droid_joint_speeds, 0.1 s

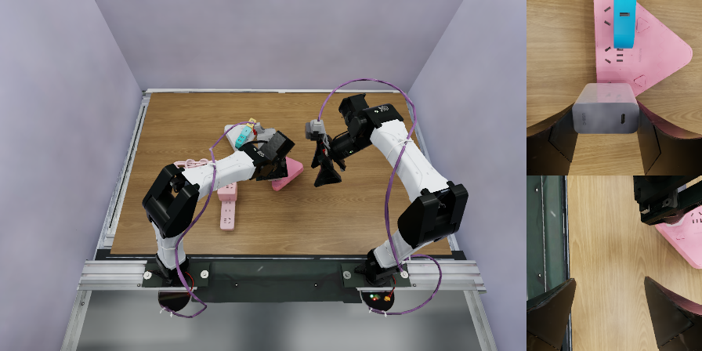R joints 17 91 89 -79 -52 -61, 245 -112 215, -16 77 -62, 96 -1 -27, 70. L joints -48 105 79 -32 -19 -48, 320 4 84, 55 -14 -83, 5 -98 19, 53. Camera -155 34 940, 48 0 -88, 0 -100 0

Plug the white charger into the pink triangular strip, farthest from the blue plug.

[0.00, 0.00, 0.00, 0.00, 0.00, 0.00, 0.14, -0.01, 0.05, 0.02, -0.03, -0.04, 0.00, 0.86]
